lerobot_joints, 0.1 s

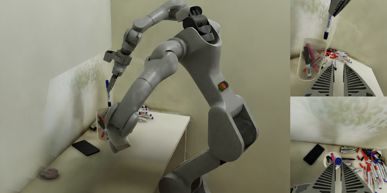R joints 65 -32 -114 -121 156 -20 -62, 502 7 291, 43 9 -90, 40 -91 10, 16. L joints 66 68 46 -112 -56 -27 -14, 377 35 131, 58 -79 -18, -72 -60 35, 29. Base. Camera -739 1302 894, 57 -75 -34, -79 -61 0
{"right_j1.pos": 65.5, "right_j2.pos": -31.5, "right_j3.pos": -114.3, "right_j4.pos": -120.6, "right_j5.pos": 156.4, "right_j6.pos": -20.2, "right_j7.pos": -62.4, "right_grip.pos": 13, "left_j1.pos": 66.0, "left_j2.pos": 68.3, "left_j3.pos": 46.1, "left_j4.pos": -111.9, "left_j5.pos": -55.7, "left_j6.pos": -26.6, "left_j7.pos": -13.7, "left_grip.pos": 24, "forward.pos": 0.0, "left.pos": 0.0, "turn_left.pos": 0.0}

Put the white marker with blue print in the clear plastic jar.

{"right_j1.pos": 65.1, "right_j2.pos": -27.0, "right_j3.pos": -116.6, "right_j4.pos": -119.2, "right_j5.pos": 153.5, "right_j6.pos": -16.7, "right_j7.pos": -63.0, "right_grip.pos": 0, "left_j1.pos": 66.0, "left_j2.pos": 68.2, "left_j3.pos": 46.1, "left_j4.pos": -111.9, "left_j5.pos": -55.7, "left_j6.pos": -26.5, "left_j7.pos": -13.7, "left_grip.pos": 25, "forward.pos": 0.0, "left.pos": 0.0, "turn_left.pos": 0.0}
